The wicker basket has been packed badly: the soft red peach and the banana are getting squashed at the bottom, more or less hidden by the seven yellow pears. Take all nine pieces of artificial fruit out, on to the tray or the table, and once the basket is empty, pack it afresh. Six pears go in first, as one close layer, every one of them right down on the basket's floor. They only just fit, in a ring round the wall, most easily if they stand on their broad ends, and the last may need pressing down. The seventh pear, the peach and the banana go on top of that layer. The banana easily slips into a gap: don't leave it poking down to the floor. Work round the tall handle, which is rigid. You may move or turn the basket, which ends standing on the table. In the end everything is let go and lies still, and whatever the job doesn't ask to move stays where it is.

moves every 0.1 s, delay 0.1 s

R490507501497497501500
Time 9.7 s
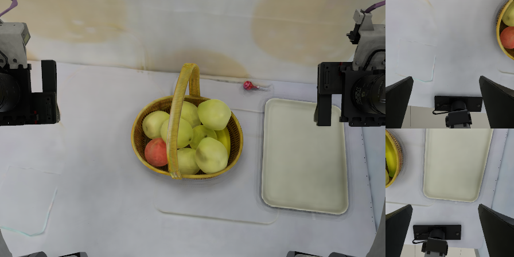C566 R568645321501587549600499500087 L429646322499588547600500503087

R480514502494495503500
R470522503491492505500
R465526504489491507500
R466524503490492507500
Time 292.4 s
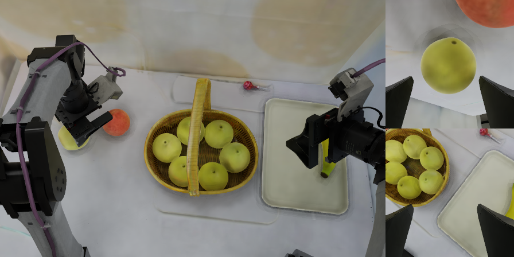C566 R555661319449557564584519550084 L426709339495600495564499423087

L500511497
L500510498
L500510498
L500511498
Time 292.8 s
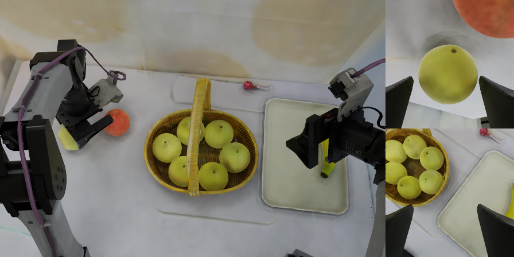C566 R555661319449557564584519550084 L426712339495600495564499423087

L501510497
L501507498
L501504498
L501503499500500500469
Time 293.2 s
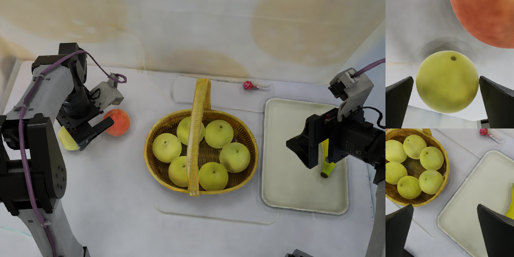C566 R555661319449557564584519550084 L426714339495600494564499423087

L501503499500500500469
L501502499500500500482
L501502499499500500485
L501502499499500500486
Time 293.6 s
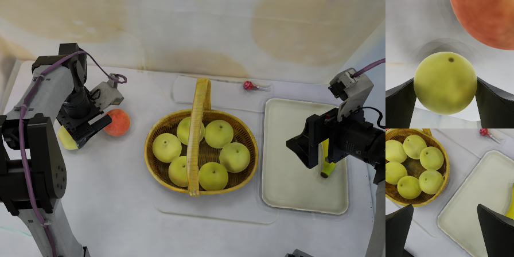C566 R555661319449557564584519550084 L426714339495600494564499423070

L501501499500500500486
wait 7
L504487499502500496490
L508475498504500493490
L520458498510501486490
L531443500516500481490
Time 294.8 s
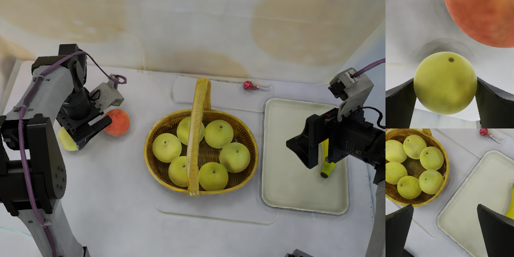C566 R555661319449557564584519550084 L428712337499600494564496423070

L546439501519500478490
L557445500519500476490
L559461497514500476490
L559471497511500477490
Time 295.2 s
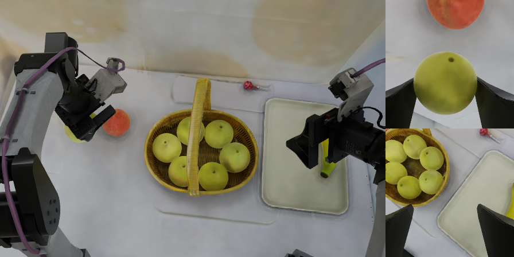C566 R555661319449557564584519550084 L442695337520597514563498422070

L555474500510500479490
L539479499507499484490
L539478499508499484490
L543479500509500483490
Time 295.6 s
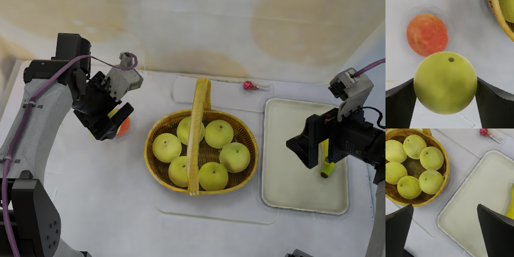C566 R555661319449557564584519550084 L453692338532592521563495422070

L550477499509501482490
L554476498509501480490
L554477498509501480490
L552479497507501480490
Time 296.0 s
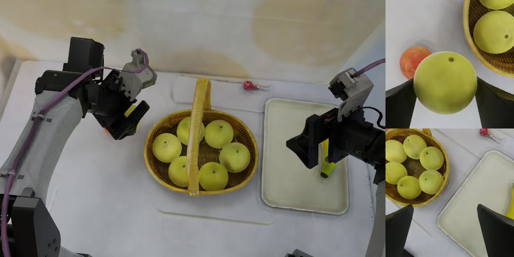C566 R555661319449557564584519550084 L469689340548582531560495420070

L550481496506501481490
L545483495505500482490
L539484494504500484490
L527484494502500488490
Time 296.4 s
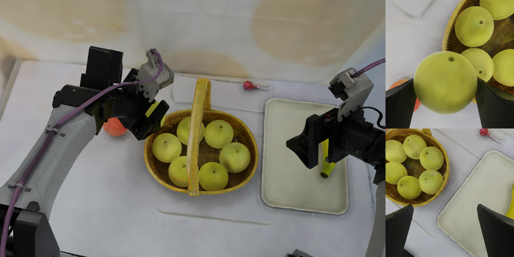C566 R555661319449557564584519550084 L481688341558573536559493420070

L522487495502500490490
L520489497503500491490
L519490496503501492490
L516489496502501493490
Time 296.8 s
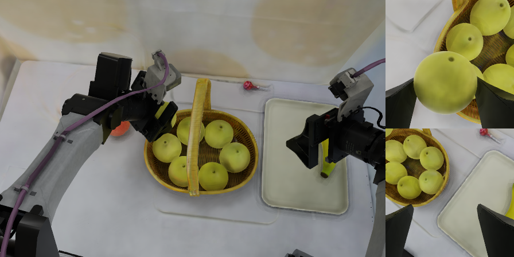C566 R555661319449557564584519550084 L486689340562569538559490420070

L512490497502501494490
L510491498502501495490
L509494498502502496490
L509495498502502496490
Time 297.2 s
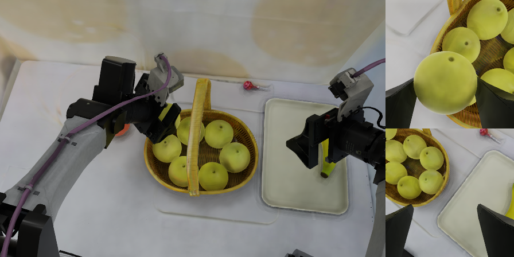C566 R555661319449557564584519550084 L487691341563567539559490420070

L508496498502502496490
L507494498501502497490
L507492498501502497490
L507490499501502497490
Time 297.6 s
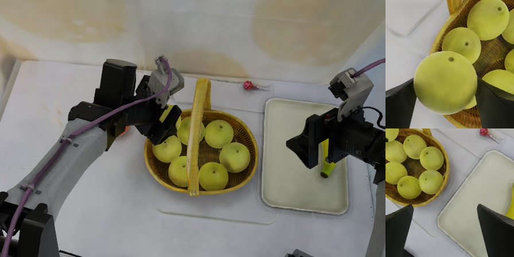C566 R555661319449557564584519550084 L487692340563567539559490420070

L507490499501502497490
L507490499501502497490
L507490499501502497490
L507490499501502497490
L506491499501501497490
L505491500
L503492501
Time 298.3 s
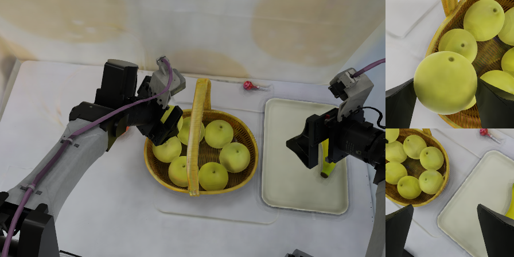C566 R555661319449557564584519550084 L489692340565566537558488420070

L502492502
L501492502
L501492503
L501492503
L501492503
L501492503
L501492503
L501492503
L501492503
L501492503
L501493503
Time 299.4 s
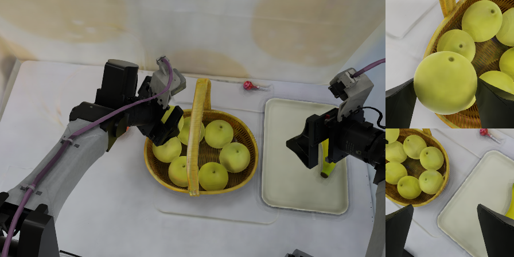C566 R555661319449557564584519550084 L489691340565566538558488420070

L501495502
L500498501
hold
hold
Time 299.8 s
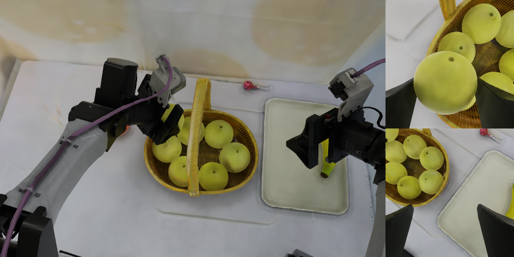C566 R555661319449557564584519550084 L489690340566565538558488419070

L502504502
L504508504
L504510503
L503516500
L502520499496500502490
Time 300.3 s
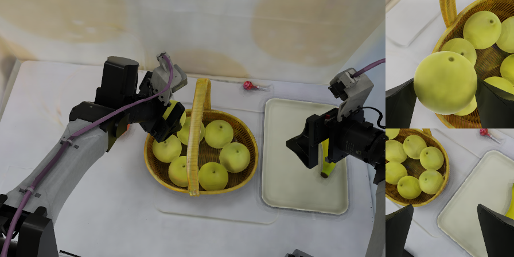C566 R555661319449557564584519550084 L491688342567562541558491419070

L501524498496500502490
L500528497495500502490
L499531496494500503490
L498533493493500503490
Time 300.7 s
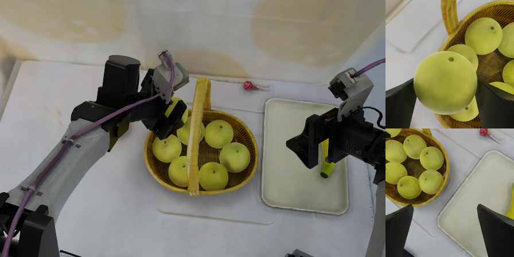C566 R555661319449557564584519550084 L492688344568560542557493418070

L498531492493500503490
L497528492493499503490
L497527492493499503490
L497527492493499503490
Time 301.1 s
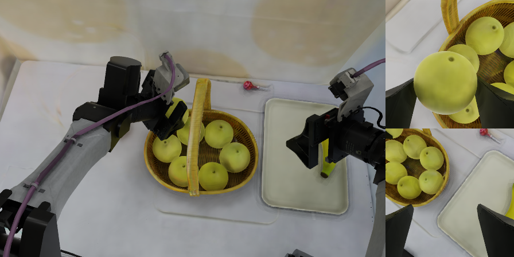C566 R555661319449557564584519550084 L492689344568560542557492418070

L497527492493500503490
L497527492493500503490
L497527492493500503490
L497527492493500503490
L497527492493500503490
L497527492493500503490
L497522493494500503490
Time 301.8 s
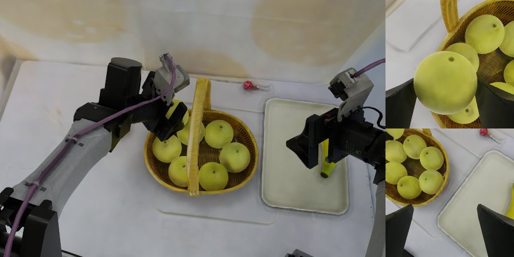C566 R555661319449557564584519550084 L492693342567563540557490419070

L498511496497500502490
L498508498
L498507498
L498507498
L498507498
L498507498
L498507498
L497506498
L497506498
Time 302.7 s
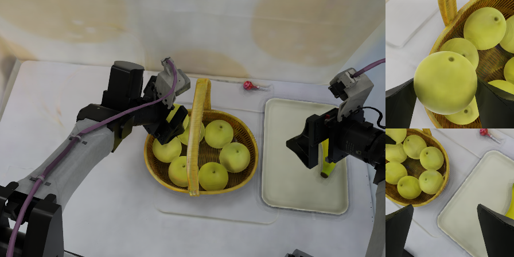C566 R555661319449557564584519550084 L492694342567563538557489419070

L497505499
L497505499
L497504499
L497504499
L497504499
L497504500499499501516
L497504500499499501516
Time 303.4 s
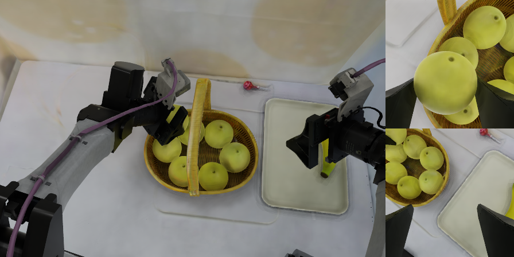C566 R555661319449557564584519550084 L492695342567564538557489419073

L498503500500499501512
hold
L499497502
L499496502
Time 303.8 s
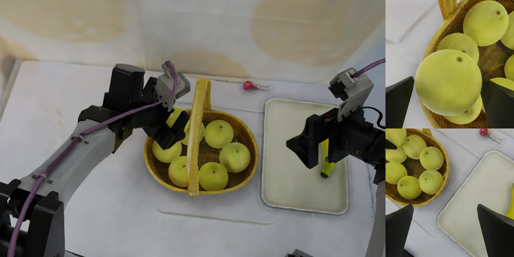C566 R555661319449557564584519550084 L491697341566565537557488419085

R508507500499504498500 L493489498
R517515500499508496500 L487483494
R526527499498512493500 L482475490502498499500
R531536497496516493500 L478465491505498498500
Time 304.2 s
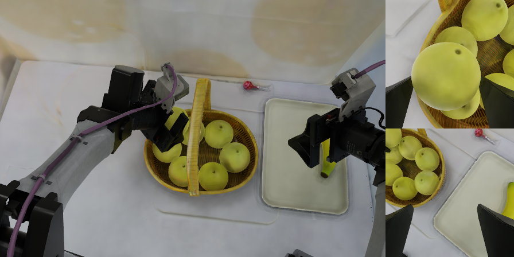C566 R560664320456558569588513545084 L488696338564568536559486421085

R532539496494517493500 L479462491506498497500
R532541494493517493486 L479462489505497497500
R532542494493517493486 L478463487505495497500
R532543493493518493492 L477461486505493496500
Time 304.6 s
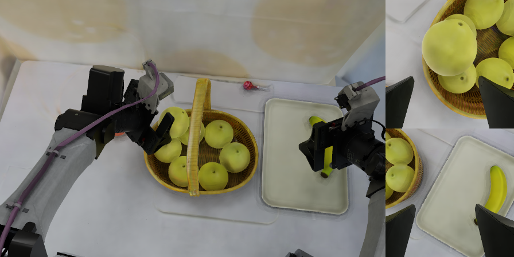C566 R568674321469562572594508533071 L481688334563567540563486424085

R525534493494515495500 L483468489505495496500
R525534492494515495491 L482470488503493496500
R528535493495516494491 L480471484501490496500
R531541492494517493495 L476466482501488495500
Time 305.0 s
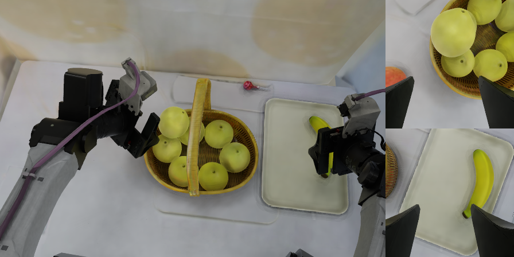C566 R576684320483565574598501521062 L474681330560566546569486429085

R524533491494514495500 L483471488503490495500
R523532491494514496500 L482470489502490496500
R524532494495514495500 L480471487501489496500
R524535493495514496500 L477466487502489496500
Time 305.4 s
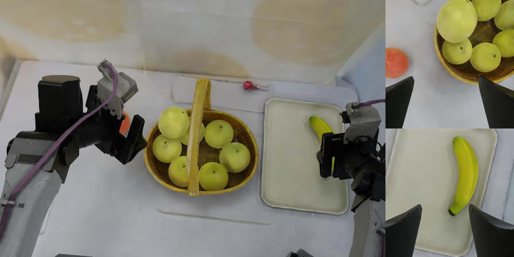C566 R583692321496566575599494510062 L467676324556566550576482438085

R519533494494512498500 L480461493506490496500
R515528496494509499500 L485461496508492496500
R511523497495508500500 L489465497508494496500
R508520497496506500500 L491468497507496496500
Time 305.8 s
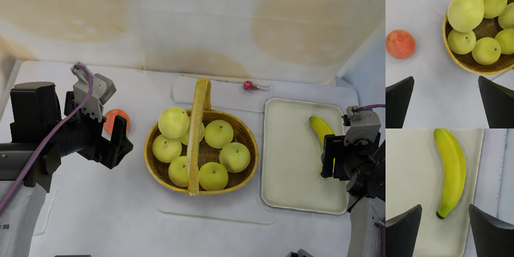C566 R587698321504567574600491503062 L461670322551564556582481446085

R505517496496505500500 L494472499506498497500
R503516497496504501500 L496473499506499497500
R503516499497504501500 L497474499507499497500
R502516500497504501500 L496474499507498497500
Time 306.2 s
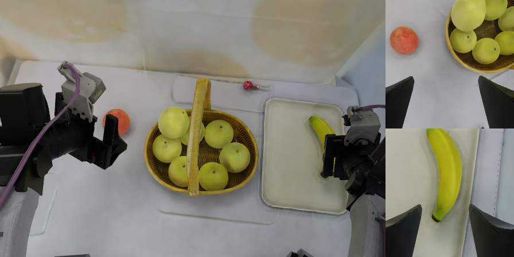C566 R589701323506567574600490501062 L458668321551564558584480449085

R501517500496503501500 L496474499507498498500
R500517500496503501500 L496473498507499498500
R499515499497503501500 L498475499507499498500
R498512497497503501500 L499476500507500498500
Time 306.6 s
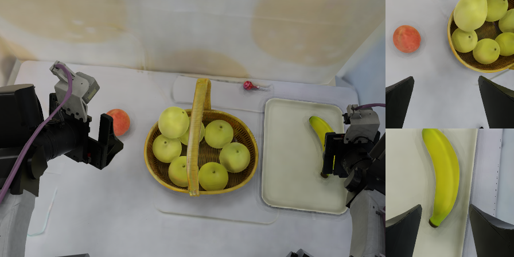C566 R590702324507568573600490500062 L457667320550563559585479451085

R498511496497502501500 L501478500507500498500
R498510496497502501500 L501478500507500499500
R498510496497502501500 L501479500507500499500
R498510496497502501500 L501479500506500499500
